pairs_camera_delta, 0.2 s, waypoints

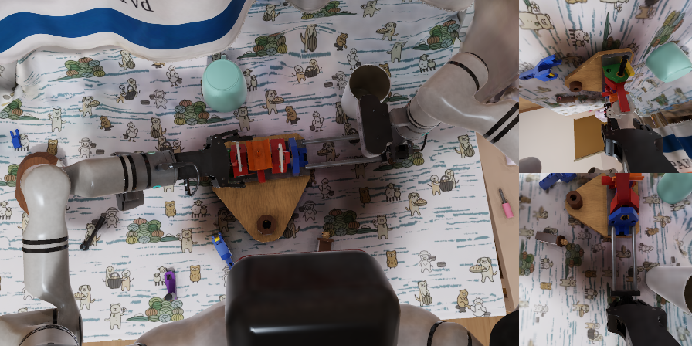R 260 -57 943, 0 20 98, -12 -97 19, 16. L -25 -26 817, 85 -13 51, -13 -99 -4, 60. Camera 964, 0 -20 -98

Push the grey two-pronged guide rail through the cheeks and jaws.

R: position x=+0 y=+0 z=+0 grip=-16 | L: position x=+16 y=+1 z=+7 rotation rx=+0.9 ry=-0.2 rz=+0.5 grip=+1
